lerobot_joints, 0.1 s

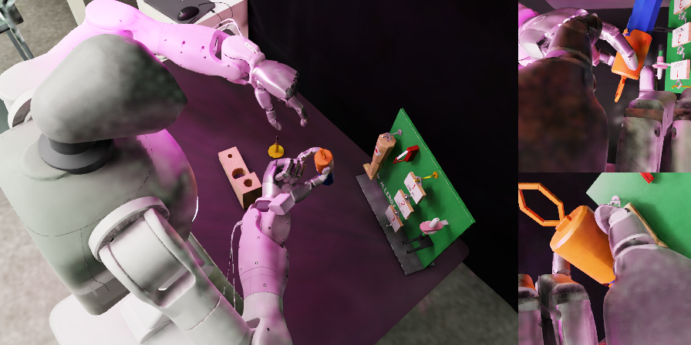R joints 19 -57 39 114 94 28 -5, 460 -198 272, 81 -31 50, -33 -94 -5, 41, tips -52 -71 200, -49 -124 200, -26 -78 97, -6 -81 91, 13 -87 80. L joints 86 -33 -2 83 -96 -6 22, 477 -66 274, -3 -56 -83, 64 -65 42, 54, tips -56 67 195, -56 132 196, -28 80 95, -8 83 91, 11 89 81. Camera -20 -527 1156, 33 39 -86, 77 -64 0
{"right_j1.pos": 19.1, "right_j2.pos": -56.9, "right_j3.pos": 38.9, "right_j4.pos": 114.4, "right_j5.pos": 93.5, "right_j6.pos": 28.0, "right_j7.pos": -4.5, "right_grip.pos": 44, "right_thumb_x.pos": -51.7, "right_thumb_y.pos": -71.1, "right_thumb_z.pos": 200.4, "right_index_x.pos": -48.8, "right_index_y.pos": -124.0, "right_index_z.pos": 199.9, "right_middle_x.pos": -26.1, "right_middle_y.pos": -78.3, "right_middle_z.pos": 96.7, "right_ring_x.pos": -6.4, "right_ring_y.pos": -81.0, "right_ring_z.pos": 91.1, "right_little_x.pos": 12.7, "right_little_y.pos": -87.3, "right_little_z.pos": 80.0, "left_j1.pos": 86.0, "left_j2.pos": -33.3, "left_j3.pos": -2.4, "left_j4.pos": 82.6, "left_j5.pos": -95.6, "left_j6.pos": -5.8, "left_j7.pos": 22.5, "left_grip.pos": 56, "left_thumb_x.pos": -55.5, "left_thumb_y.pos": 66.8, "left_thumb_z.pos": 195.3, "left_index_x.pos": -56.0, "left_index_y.pos": 131.9, "left_index_z.pos": 195.8, "left_middle_x.pos": -27.8, "left_middle_y.pos": 80.3, "left_middle_z.pos": 94.8, "left_ring_x.pos": -8.5, "left_ring_y.pos": 82.7, "left_ring_z.pos": 90.7, "left_little_x.pos": 10.6, "left_little_y.pos": 88.9, "left_little_z.pos": 80.5}

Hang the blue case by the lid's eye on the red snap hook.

{"right_j1.pos": 19.2, "right_j2.pos": -56.9, "right_j3.pos": 39.4, "right_j4.pos": 114.3, "right_j5.pos": 94.5, "right_j6.pos": 27.3, "right_j7.pos": -3.9, "right_grip.pos": 0, "right_thumb_x.pos": -51.7, "right_thumb_y.pos": -71.1, "right_thumb_z.pos": 200.4, "right_index_x.pos": -48.8, "right_index_y.pos": -123.9, "right_index_z.pos": 199.9, "right_middle_x.pos": -26.1, "right_middle_y.pos": -78.3, "right_middle_z.pos": 96.7, "right_ring_x.pos": -6.4, "right_ring_y.pos": -81.0, "right_ring_z.pos": 91.1, "right_little_x.pos": 12.7, "right_little_y.pos": -87.3, "right_little_z.pos": 80.0, "left_j1.pos": 86.0, "left_j2.pos": -33.3, "left_j3.pos": -2.4, "left_j4.pos": 82.6, "left_j5.pos": -95.6, "left_j6.pos": -5.8, "left_j7.pos": 22.5, "left_grip.pos": 59, "left_thumb_x.pos": -55.5, "left_thumb_y.pos": 66.9, "left_thumb_z.pos": 195.3, "left_index_x.pos": -55.7, "left_index_y.pos": 131.0, "left_index_z.pos": 195.7, "left_middle_x.pos": -27.8, "left_middle_y.pos": 80.3, "left_middle_z.pos": 94.8, "left_ring_x.pos": -8.5, "left_ring_y.pos": 82.7, "left_ring_z.pos": 90.6, "left_little_x.pos": 10.6, "left_little_y.pos": 89.0, "left_little_z.pos": 80.5}
